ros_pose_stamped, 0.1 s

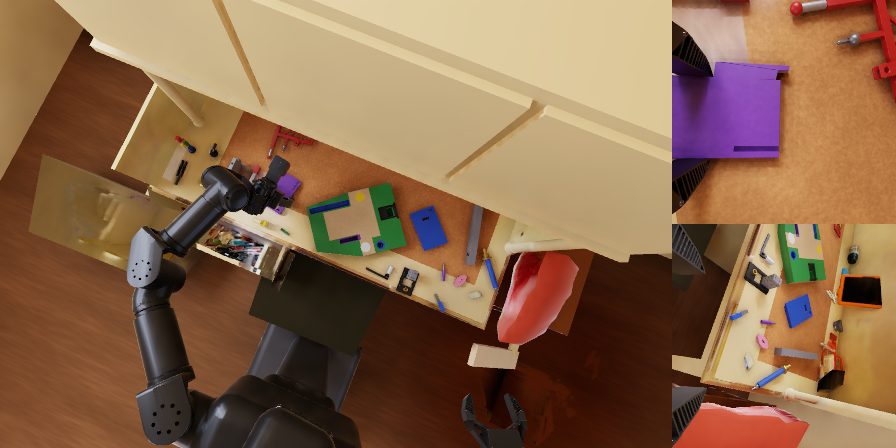R 260 -443 220, 76 31 -57, 36 -93 -2, 94. L 558 306 4, 25 -5 -97, -16 -99 1, 72. Camera 413 46 1126, 11 4 -99, 38 -93 0
right_pose: {position: {x: 0.2598, y: -0.4429, z: 0.2203}, orientation: {x: -0.873, y: -0.156, z: -0.453, w: 0.095}}
right_gripper: {position: 0.0944}
left_pose: {position: {x: 0.5576, y: 0.3059, z: 0.0040}, orientation: {x: 0.988, y: -0.081, z: 0.130, w: 0.013}}
left_gripper: {position: 0.0716}

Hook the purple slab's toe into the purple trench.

left_pose: {position: {x: 0.5545, y: 0.3054, z: 0.0025}, orientation: {x: 0.989, y: -0.081, z: 0.126, w: 0.015}}
left_gripper: {position: 0.0311}
